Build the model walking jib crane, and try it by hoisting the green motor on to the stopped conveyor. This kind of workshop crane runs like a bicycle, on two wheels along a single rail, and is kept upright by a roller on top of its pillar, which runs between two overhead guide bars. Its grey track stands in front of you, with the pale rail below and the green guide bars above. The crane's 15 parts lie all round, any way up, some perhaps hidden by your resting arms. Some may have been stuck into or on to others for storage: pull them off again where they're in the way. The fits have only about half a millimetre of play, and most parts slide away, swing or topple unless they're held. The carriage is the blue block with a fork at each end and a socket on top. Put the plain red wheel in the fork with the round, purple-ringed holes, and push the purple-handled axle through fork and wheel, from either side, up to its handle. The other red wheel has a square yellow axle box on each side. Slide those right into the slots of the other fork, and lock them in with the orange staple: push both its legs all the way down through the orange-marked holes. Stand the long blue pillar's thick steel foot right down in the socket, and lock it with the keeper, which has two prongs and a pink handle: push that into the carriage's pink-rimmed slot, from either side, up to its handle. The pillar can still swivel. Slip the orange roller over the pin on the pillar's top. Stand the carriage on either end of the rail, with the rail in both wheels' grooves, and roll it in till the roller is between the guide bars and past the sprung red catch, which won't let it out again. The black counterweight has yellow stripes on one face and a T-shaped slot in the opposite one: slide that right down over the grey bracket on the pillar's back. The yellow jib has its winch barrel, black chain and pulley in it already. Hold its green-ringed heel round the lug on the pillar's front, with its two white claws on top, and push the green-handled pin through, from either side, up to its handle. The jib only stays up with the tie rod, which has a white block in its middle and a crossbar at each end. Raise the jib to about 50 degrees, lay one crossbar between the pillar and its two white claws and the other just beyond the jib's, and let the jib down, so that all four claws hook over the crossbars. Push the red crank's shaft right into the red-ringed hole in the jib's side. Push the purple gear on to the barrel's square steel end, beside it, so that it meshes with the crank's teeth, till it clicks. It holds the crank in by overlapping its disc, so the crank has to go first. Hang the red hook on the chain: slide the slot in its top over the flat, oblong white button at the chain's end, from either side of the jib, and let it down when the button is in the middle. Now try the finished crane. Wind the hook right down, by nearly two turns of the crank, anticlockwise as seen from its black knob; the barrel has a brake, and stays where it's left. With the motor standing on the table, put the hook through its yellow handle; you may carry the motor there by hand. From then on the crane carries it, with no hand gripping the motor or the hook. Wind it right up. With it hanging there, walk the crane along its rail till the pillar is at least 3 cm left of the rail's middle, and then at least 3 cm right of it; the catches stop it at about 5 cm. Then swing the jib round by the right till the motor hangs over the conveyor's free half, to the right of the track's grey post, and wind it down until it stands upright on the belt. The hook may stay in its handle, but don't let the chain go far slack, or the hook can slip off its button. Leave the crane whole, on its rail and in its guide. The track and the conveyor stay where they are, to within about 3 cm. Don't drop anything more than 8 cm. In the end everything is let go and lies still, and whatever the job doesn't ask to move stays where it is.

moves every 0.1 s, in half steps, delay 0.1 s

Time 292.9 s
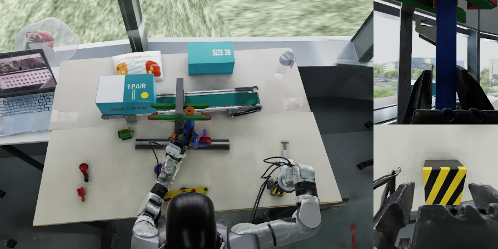C564 R583760306499600500599501485069e581699272 L499715358540449576588498452024e462740283

R510498493
R512498492
R510498493
R510498493
R510498493
R510498493
R510498493
R512500492
R510500493
R510498493
R510498493
R510500493
R512500492
R510500493
R510500493
R510508493
R510518493
R512522492497506499500
R512520489497506499500
